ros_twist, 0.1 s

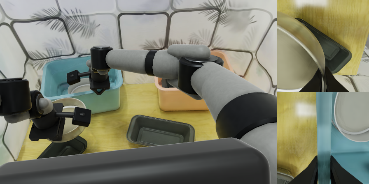R 507 107 171, 9 19 -98, 99 10 11, 14. L 269 202 259, -1 0 -100, -100 3 1, 4. Camera -48 -10 790, 65 -4 -76, -10 -99 -3

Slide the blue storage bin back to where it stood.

right_twist: {linear: {x: -0.033, y: 0.013, z: -0.002}, angular: {x: -0.02, y: -0.04, z: -0.06}}
right_gripper: {position: 0.000}
left_twist: {linear: {x: 0.000, y: 0.000, z: 0.000}, angular: {x: 0.00, y: 0.00, z: 0.00}}
left_gripper: {position: 0.000}
